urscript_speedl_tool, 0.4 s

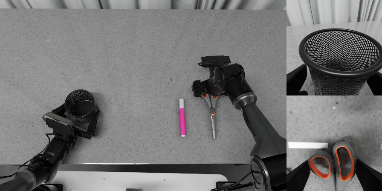R 239 808 287, -1 99 11, 100 1 4, 77. L -192 790 216, 36 25 90, 93 0 -38, 99. Camera 835, 1 95 32, 100 -1 0

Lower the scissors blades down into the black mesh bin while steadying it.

speedl(in_tool([0.026, -0.236, -0.162, 0.35, 0.71, -0.60]), a=5) # right
rq_move(161) # right
speedl(in_tool([0.000, 0.000, 0.000, 0.00, 0.00, 0.00]), a=5) # left
rq_move(0) # left
